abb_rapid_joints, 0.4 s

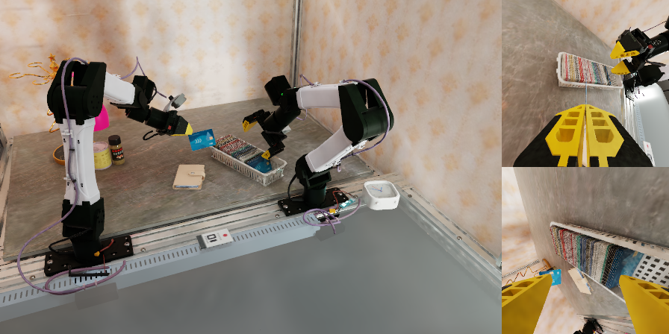R joints 10 50 30 -33 -16 77, 228 -215 101, 52 37 -77, -69 -35 -63, 90. L joints -26 106 72 -22 52 13, 310 -20 131, -8 -86 -51, -84 -22 50, 0. Camera -795 183 694, 79 -29 -53, -35 -94 0
T_ROB_R: MoveAbsJ [10.2,50.2,30.1,-33.2,-15.8,77.1], vmax, fine, tool0;
T_ROB_R: g_MoveTo 90.3;
T_ROB_L: MoveAbsJ [-25.9,106.0,72.3,-21.6,51.8,13.1], vmax, fine, tool0;
T_ROB_L: g_MoveTo 0.2;

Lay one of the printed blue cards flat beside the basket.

T_ROB_R: MoveAbsJ [10.8,50.2,29.5,-31.0,-15.2,78.1], vmax, fine, tool0;
T_ROB_R: g_MoveTo 90.1;
T_ROB_L: MoveAbsJ [-19.0,127.3,102.1,-56.0,64.0,43.1], vmax, fine, tool0;
T_ROB_L: g_MoveTo 0.0;
